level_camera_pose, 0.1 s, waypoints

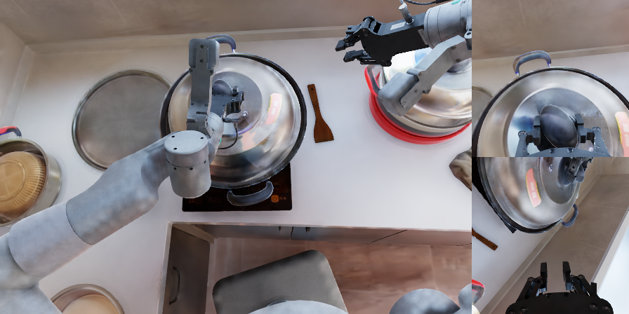R 132 493 366, -68 66 32, -59 -75 30, 21. L -105 580 352, 8 58 81, 99 1 -10, 45. Camera 874, -12 93 34, 99 13 0
R533623341432566532441425530021 L474645338508558581599501490045

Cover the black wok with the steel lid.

R533623342432566532441425530021 L474647338508558581599501490000
